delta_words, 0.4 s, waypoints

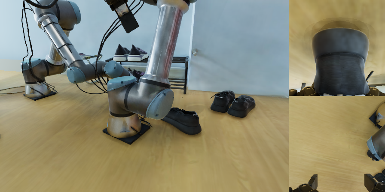R -20 5 340, 49 87 4, -7 0 100, 87. L -7 365 973, 46 61 64, -81 -1 59, 78. Camera 426, 0 38 93, 100 1 0

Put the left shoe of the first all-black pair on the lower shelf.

R right 0 tipaway 0 open 1 L up 35 away 2 tipaway 2 tipright 2 close 40
